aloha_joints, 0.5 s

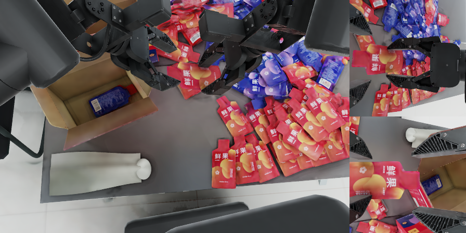R joints -99 -50 99 -114 -60 49 35, 435 -60 218, 2 46 -89, 100 -5 0, 62. L joints -79 45 -72 -112 44 53 -50, 441 12 270, -2 -63 -78, -100 3 0, 78. Camera 150 49 833, 30 -4 -95, -13 -99 0
[-1.381, 0.782, -1.259, -1.957, 0.764, 0.920, -0.870, 0.72, -1.720, -0.870, 1.733, -1.994, -1.047, 0.848, 0.609, 0.58]

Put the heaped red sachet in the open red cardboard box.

[-1.379, 0.776, -1.264, -1.950, 0.761, 0.915, -0.873, 0.73, -1.725, -0.865, 1.736, -1.989, -1.042, 0.841, 0.616, 0.48]
